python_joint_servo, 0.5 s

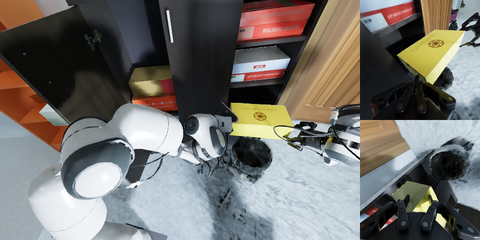R joints -30 3 17 -134 94 143 10, 614 -354 564, 69 45 -57, -72 40 -57, 62. L joints 7 19 -48 -127 -48 198 69, 610 -59 591, 65 -43 -63, -67 -71 -21, 0. Camera 48 2 1218, 64 25 -73, 24 -96 -12
right.servo_j([-0.531, 0.052, 0.295, -2.347, 1.633, 2.501, 0.182])
right.gripper.move(0.062)
left.servo_j([0.118, 0.326, -0.834, -2.218, -0.842, 3.460, 1.212])
left.gripper.move(0.000)

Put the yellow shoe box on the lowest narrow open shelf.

right.servo_j([-0.452, 0.228, 0.345, -2.154, 1.635, 2.559, 0.195])
left.servo_j([-0.029, 0.469, -0.678, -2.008, -0.818, 3.384, 1.255])
